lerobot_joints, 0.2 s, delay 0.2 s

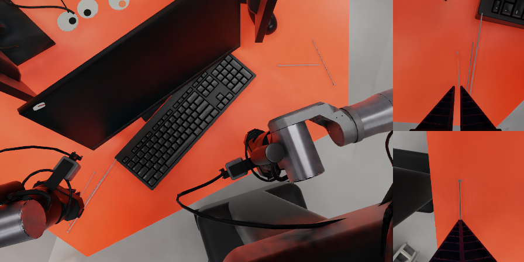R joints -48 -29 79 -113 -41 81 -97, 180 -11 15, -3 18 -98, 99 16 0, 2. L joints 17 67 4 -102 71 65 133, 226 459 57, 12 -13 -98, -71 -70 0, 12. Camera 203 138 866, 10 -3 -99, -30 -95 0
{"right_j1.pos": -48.2, "right_j2.pos": -29.1, "right_j3.pos": 78.5, "right_j4.pos": -112.8, "right_j5.pos": -40.7, "right_j6.pos": 81.1, "right_j7.pos": -96.5, "right_grip.pos": 2, "left_j1.pos": 17.5, "left_j2.pos": 67.1, "left_j3.pos": 3.7, "left_j4.pos": -101.7, "left_j5.pos": 71.2, "left_j6.pos": 65.4, "left_j7.pos": 133.3, "left_grip.pos": 11}

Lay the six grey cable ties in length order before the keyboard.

{"right_j1.pos": -48.2, "right_j2.pos": -29.0, "right_j3.pos": 78.6, "right_j4.pos": -112.6, "right_j5.pos": -40.6, "right_j6.pos": 81.1, "right_j7.pos": -96.5, "right_grip.pos": 16, "left_j1.pos": 17.5, "left_j2.pos": 67.1, "left_j3.pos": 3.7, "left_j4.pos": -101.7, "left_j5.pos": 71.2, "left_j6.pos": 65.4, "left_j7.pos": 133.3, "left_grip.pos": 10}
